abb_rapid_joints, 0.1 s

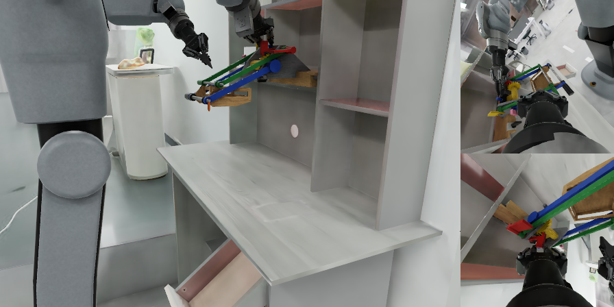R joints 39 55 -77 114 -81 19 -29, 565 79 424, 67 58 -46, -72 64 -25, 21. L joints -44 -3 82 -116 -29 -16 53, 407 157 366, 21 -76 -62, -71 32 -63, 0. Camera 25 -881 410, 38 88 -28, 92 -40 0
T_ROB_R: MoveAbsJ [39.2,55.0,-77.2,113.7,-81.4,19.5,-29.5], vmax, fine, tool0;
T_ROB_R: g_MoveTo 21.3;
T_ROB_L: MoveAbsJ [-43.5,-3.5,82.1,-115.6,-28.6,-16.0,52.7], vmax, fine, tool0;
T_ROB_L: g_MoveTo 0.0;

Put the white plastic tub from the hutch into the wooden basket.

T_ROB_R: MoveAbsJ [41.0,51.8,-76.7,117.5,-80.6,20.4,-30.2], vmax, fine, tool0;
T_ROB_L: MoveAbsJ [-46.0,-2.5,79.9,-114.6,-29.2,-16.3,57.3], vmax, fine, tool0;
T_ROB_L: g_MoveTo 16.0;
